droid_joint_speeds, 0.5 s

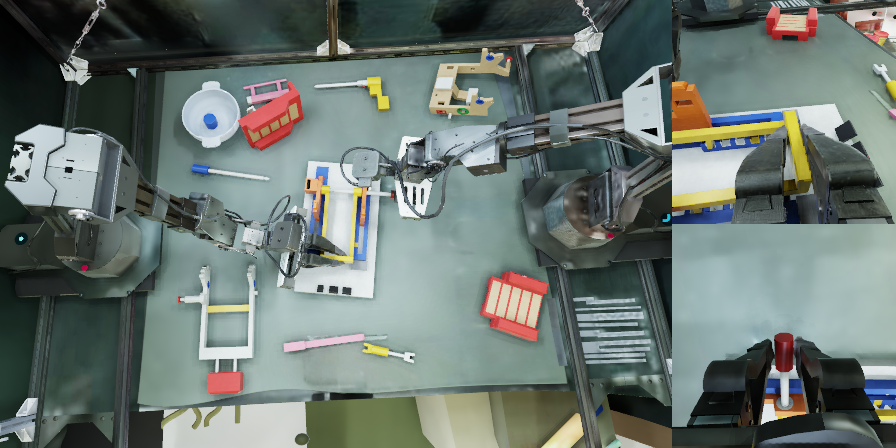R joints -11 6 30 -2 46 -1, 66 -122 46, 3 13 -99, -99 15 -1, 16. L joints -3 23 51 11 -58 -5, -58 10 50, -21 -94 -28, -98 21 3, 10. Camera -204 20 861, 26 -1 -97, -6 -100 -1

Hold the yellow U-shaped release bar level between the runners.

[0.00, 0.01, -0.01, 0.00, 0.00, 0.00, 1.00, 0.00, 0.00, 0.00, 0.01, 0.00, -0.01, 1.00]
